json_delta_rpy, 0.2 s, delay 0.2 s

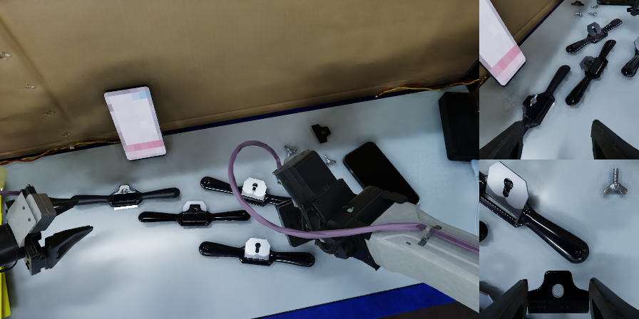R 297 -92 64, 38 6 -92, 19 -98 1, 43. L 344 272 110, 35 -83 -44, -92 -40 1, 49. Camera 112 50 739, 41 -8 -91, -19 -98 0

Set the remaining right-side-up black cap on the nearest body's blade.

{"right": {"position": {"x": -13.9, "y": 22.2, "z": -0.7}, "rotation": {"roll": -0.5, "pitch": -0.7, "yaw": -5.2}, "grip": 0.43}}
